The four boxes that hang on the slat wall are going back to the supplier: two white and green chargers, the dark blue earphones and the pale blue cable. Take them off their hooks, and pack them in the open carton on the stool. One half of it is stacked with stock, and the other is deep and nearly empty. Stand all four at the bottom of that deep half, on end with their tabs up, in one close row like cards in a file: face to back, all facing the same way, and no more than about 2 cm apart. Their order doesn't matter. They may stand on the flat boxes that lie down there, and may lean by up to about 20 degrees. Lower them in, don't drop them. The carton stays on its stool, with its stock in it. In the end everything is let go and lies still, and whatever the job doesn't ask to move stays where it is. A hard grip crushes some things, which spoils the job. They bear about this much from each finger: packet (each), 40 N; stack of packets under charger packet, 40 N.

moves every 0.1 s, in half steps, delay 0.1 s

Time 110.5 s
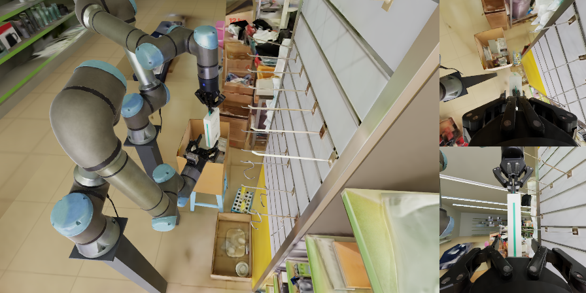C548 R488681430540483590592500460080 L490649438504600502591498459003

R498494494 L500488500
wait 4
L504504504500496500498
L515522509500488500498
L529552518498478500498
L540584532498466502498
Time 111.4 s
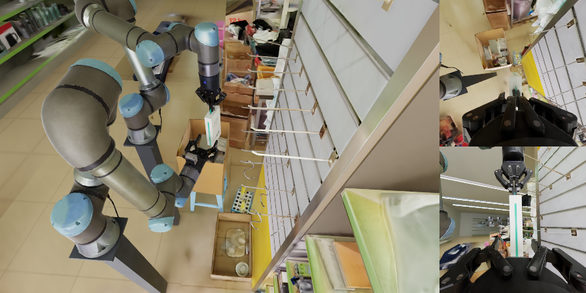C548 R487680430540483590592500460080 L491650439504600502593497463003

L547608550498454502498
L548628566500444502498
L544648584500436500498
L533660600498430500498
L518668619498424500498
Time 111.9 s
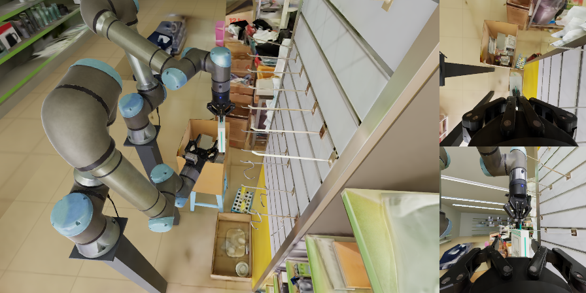C548 R487680430540483590592500460080 L503680454503600502600497508003

L497670628498420502498
L475670636498418502498
L451662637498418502498
L429650634498420500498
L412634625498422502498
